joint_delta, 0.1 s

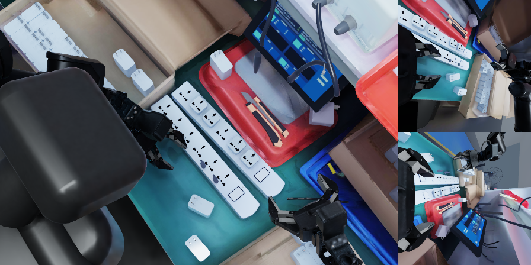R joints 4 -29 8 -93 -8 1 69, 389 -153 168, 17 91 -38, 98 -19 0, 107. L joints 25 38 -30 -138 -8 47 -31, 224 47 128, 28 -65 -71, -92 -39 -1, 49. Camera 128 -190 1200, 15 22 -96, 82 -57 0

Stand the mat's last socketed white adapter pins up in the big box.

L482448438514468526534502
